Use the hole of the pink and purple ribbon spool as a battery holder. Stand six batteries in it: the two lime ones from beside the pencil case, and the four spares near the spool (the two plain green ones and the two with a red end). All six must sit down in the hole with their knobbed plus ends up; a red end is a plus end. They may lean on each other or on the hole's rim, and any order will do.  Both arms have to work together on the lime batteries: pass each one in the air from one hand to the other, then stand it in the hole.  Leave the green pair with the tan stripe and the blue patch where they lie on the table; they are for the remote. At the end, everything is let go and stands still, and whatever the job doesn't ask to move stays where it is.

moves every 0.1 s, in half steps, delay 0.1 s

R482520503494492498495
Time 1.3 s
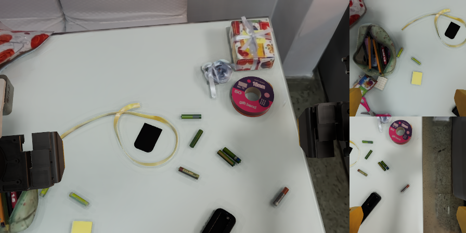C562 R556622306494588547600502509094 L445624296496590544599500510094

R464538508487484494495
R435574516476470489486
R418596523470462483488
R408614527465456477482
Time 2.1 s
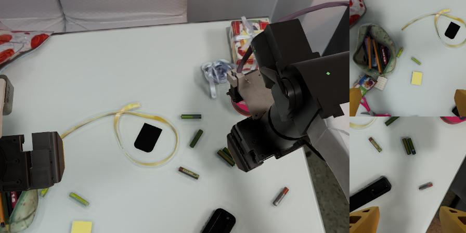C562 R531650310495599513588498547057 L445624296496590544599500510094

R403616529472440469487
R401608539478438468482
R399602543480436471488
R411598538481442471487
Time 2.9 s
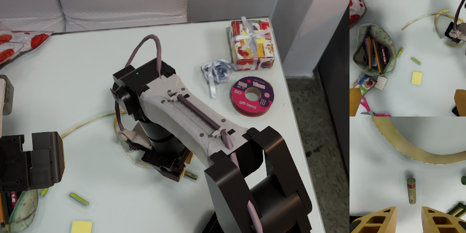C562 R503689315527595484549500587023 L445624296496590544599500510094

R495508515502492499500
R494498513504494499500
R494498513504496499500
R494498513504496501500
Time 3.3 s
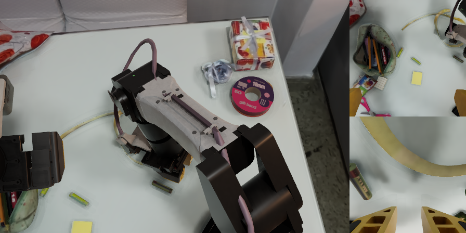C562 R503691316529594483547501588023 L445624296496590544599500510094

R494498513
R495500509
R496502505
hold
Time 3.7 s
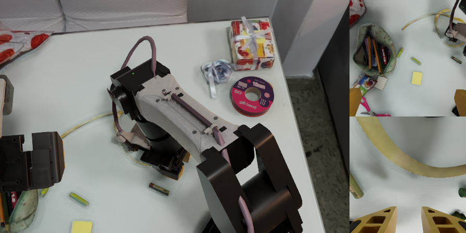C562 R503690317529595485546500589023 L445624296496590544599500510094

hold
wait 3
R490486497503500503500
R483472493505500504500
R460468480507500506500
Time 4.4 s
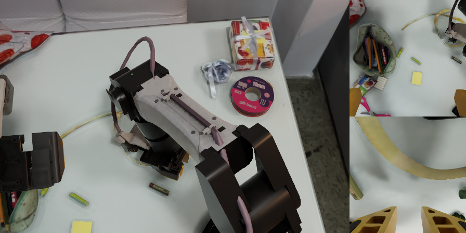C562 R502691317529595485545500589023 L445624296496590544599500510094

R445466469506500508500
R440466463503502509500
R458468473503506509500
R467478479503508509500
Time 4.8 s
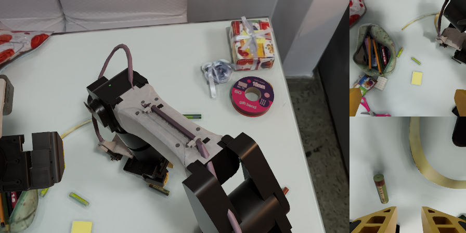C562 R494689313529595489540498592023 L445624296496590544599500510094

R470484481502510509500
R467488479501508511500
R467490479501508511500
R474492484499508510500
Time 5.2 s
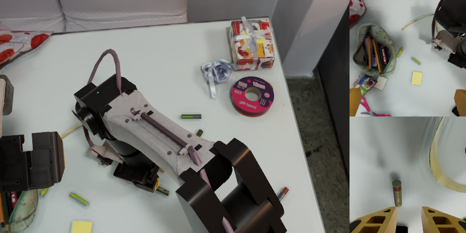C562 R490689310528595490541498591023 L445624296496590544599500510094

R483496488500508508500
R490502493500508508500
R492506493498506506500
R497512489497506503500
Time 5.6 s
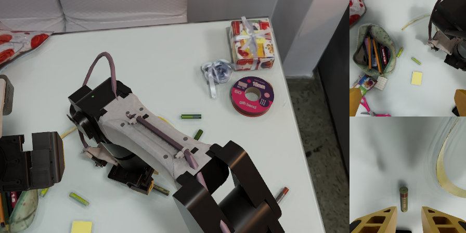C562 R488689310526596491541498591023 L445624296496590544599500510094

R500512485495506503500
R503512484495506503500
R503508482494506500500
R503506482494506500500
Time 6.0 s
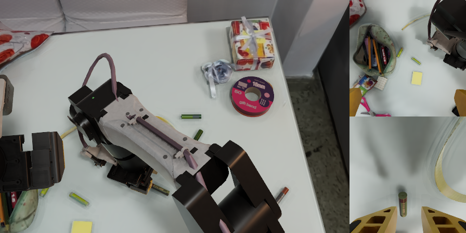C562 R487690311525597492542497591023 L445624296496590544599500510094

R503504484493506502500
R502504486495506503500
R502502486496504501500
R502498492
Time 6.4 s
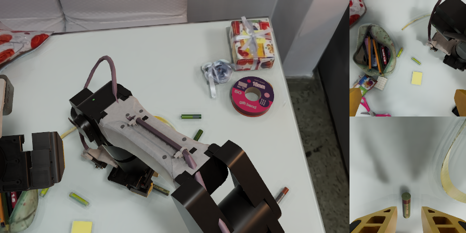C562 R488691309525596490543499590023 L445624296496590544599500510094

R499494498
R501494498
R500494500
R499494502
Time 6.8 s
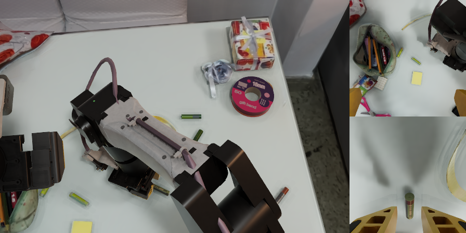C562 R488692308525596488544500590023 L445624296496590544599500510094

R499492504
R499492504
R497492503
R499492504
R499492504
R499500502500500500500
R502508501
R502514501497500497500
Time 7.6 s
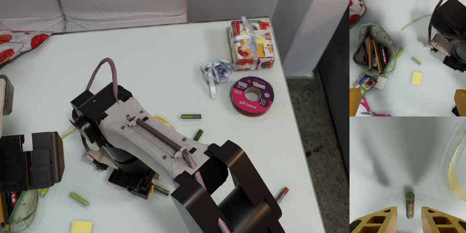C562 R488692308525596488544500590023 L445624296496590544599500510094

R502516499
R502520499
R502526501
R502532501495500496500
R502532499495500494500
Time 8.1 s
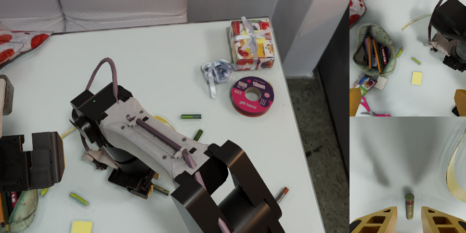C562 R487692309524596489544500590023 L445624296496590544599500510094

R505532497495500494500
R505532497493500494500
R506530495493500494500
R506530495493500494500
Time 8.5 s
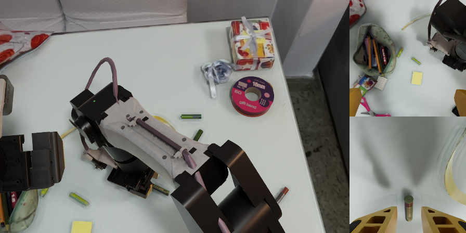C562 R487692309524597489544499590023 L445624296496590544599500510094

R505530497493500494500
R506528495493500494500
R502520499
R499506502
hold
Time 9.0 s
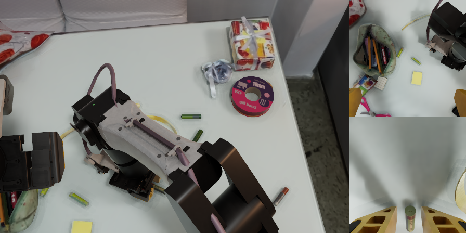C562 R488696308526595486544501590023 L445624296496590544599500510094

hold
hold
hold
hold
hold
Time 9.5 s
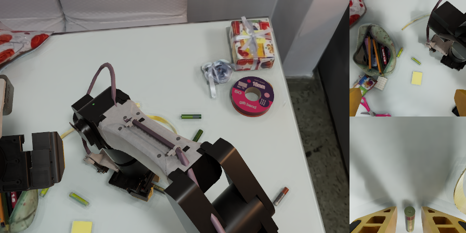C562 R488696308526596487544501590023 L445624296496590544599500510094

hold
R500500500500500500484
R500500500500500500484
R500500500500500500494
hold
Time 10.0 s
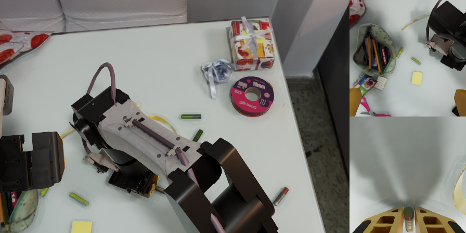C562 R487696309526596487544500590009 L445624296496590544599500510094

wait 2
R507476504505502506500
R512452508509506511500
R545442524524524532500
R577434544539542551500
R609428560550556563500
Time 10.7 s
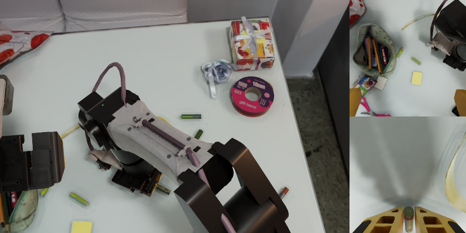C562 R489694311515599493549498587009 L445624296496590544599500510094

R624436554550558563500
R621446543550554561500
R616454537552550562500
R616456537557548559500
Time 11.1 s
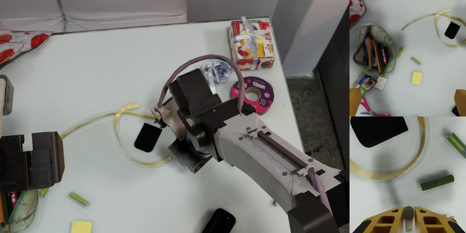C562 R509686326482594530575494565009 L445624296496590544599500510094

R617458535560544558500
R614462532562538550500
R608468529559534545500
R594476522554526535500
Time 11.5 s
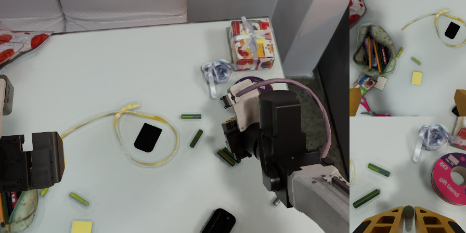C562 R530678338471563572591495541009 L445624296496590544599500510094

R584484519550522530500
R560508508531514522500
R543524496514508517500
R520516489503502511500
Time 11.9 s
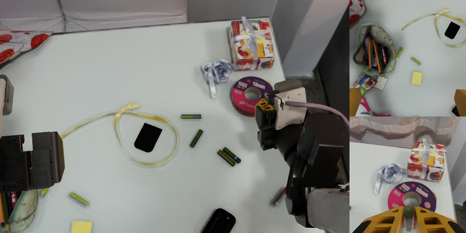C562 R544673345475531592596496527009 L445624296496590544599500510094

R508508488500500508500
R500504487498500506500
R500504487
R502506486
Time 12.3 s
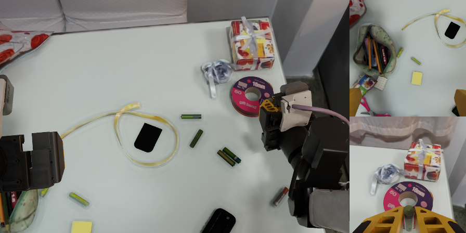C562 R546674346475529592596499527009 L445624296496590544599500510094

R502506486
R501502490
R501496496
R502492499
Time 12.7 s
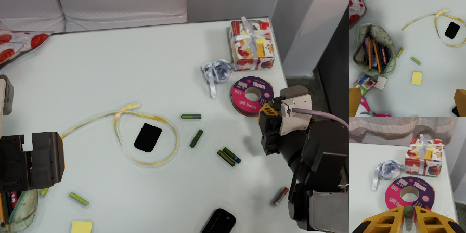C562 R546675344475531592596500526009 L445624296496590544599500510094

R502492499
R502492501
R500490500
R500490500
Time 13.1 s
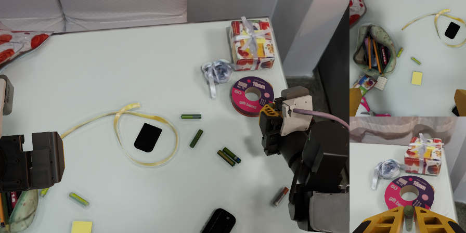C562 R546676344475531592597501526009 L445624296496590544599500510094

R500492500
R500496500
hold
hold
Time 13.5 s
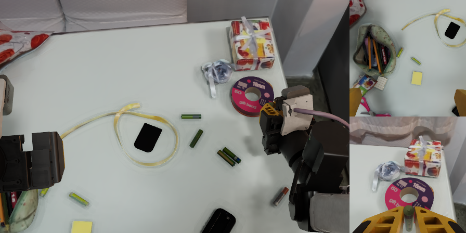C562 R546675344475530592597501526009 L445624296496590544599500510094

R492498519
R485498537502498501500
R479496563504498501500
R476502579504500501500
R475514576
R481520571
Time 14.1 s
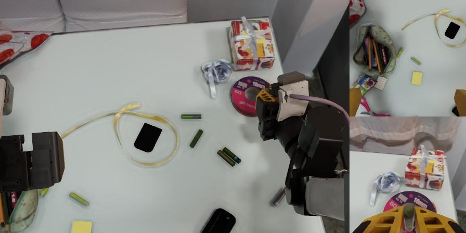C562 R544673352473527592596500528009 L445624296496590544599500510094

R488532553
R493542536
R496550520494504498500
R497550516492504498500
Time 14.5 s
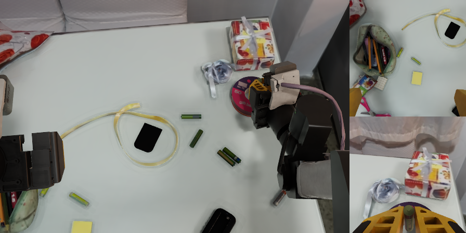C562 R542676358473526593596501528009 L445624296496590544599500510094

R495534515
R496528520
R496526522
R496530522
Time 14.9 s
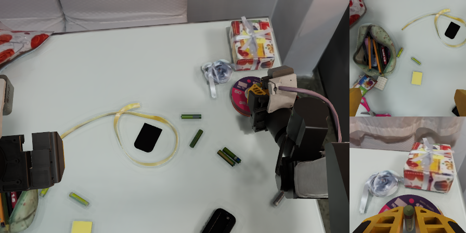C562 R542680359473528592596501528009 L445624296496590544599500510094

R494530519
R494526521
R492522525
R495520524
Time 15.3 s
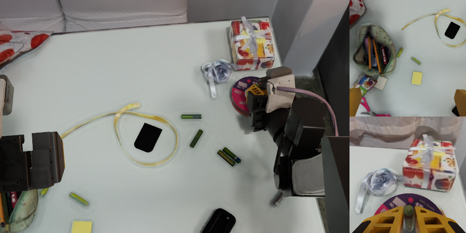C562 R542682360473528592596501528009 L445624296496590544599500510094

R494522519
R495524515
R495522515
R496520513
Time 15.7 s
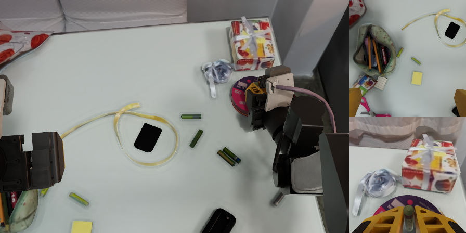C562 R542683361473528592596501528009 L445624296496590544599500510094

R496516513
R494516513
R496518513
R497514510
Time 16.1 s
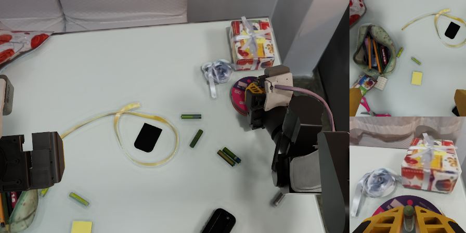C562 R542684362473528592596501528009 L445624296496590544599500510094

R500508506
hold
hold
hold
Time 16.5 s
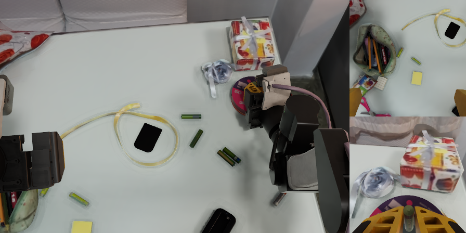C562 R542685363475529592596500526009 L445624296496590544599500510094

hold
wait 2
R498500499500500500515
R498500499499500502515
R498500499499500502510
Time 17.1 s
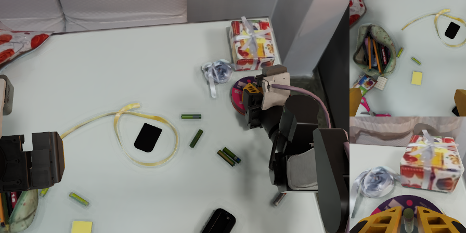C562 R541685363475529592596500526019 L445624296496590544599500510094

R500500500
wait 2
R505488491
R512474483
R512448474
R512420468
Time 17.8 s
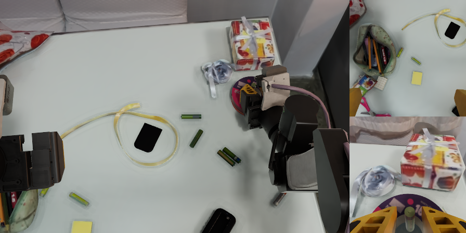C562 R541685362475531592596501526024 L445624296496590544599500510094

R498412466494500507500
R488428465479500515500
R470464462453504523500
R456478466440508532500
